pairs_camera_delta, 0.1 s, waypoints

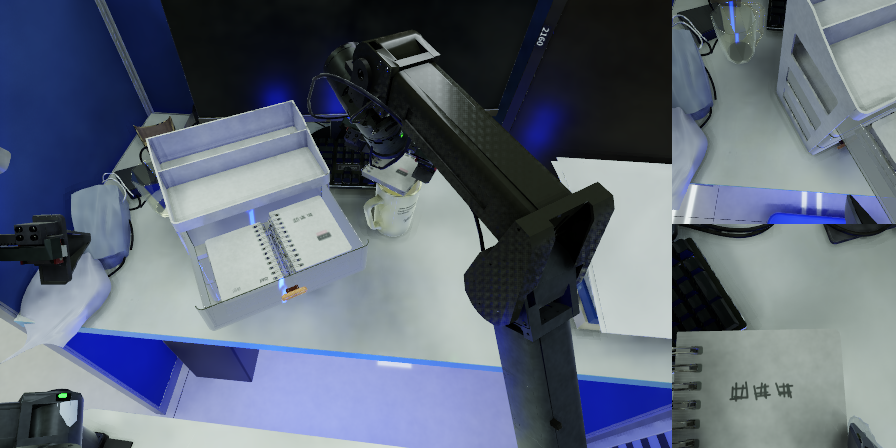R 106 -107 628, 34 19 92, 80 46 -39, 81. L -308 18 395, 9 -12 99, 100 -2 -9, 88. Camera 616, 0 -62 -78

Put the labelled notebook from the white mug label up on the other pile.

R: position x=-39 y=+13 z=-83 rotation rx=+0.3 ry=-9.7 rz=-12.7 grip=-10 | L: position x=+0 y=+0 z=+0 rotation rx=+0.0 ry=+0.1 rz=+0.3 grip=+1
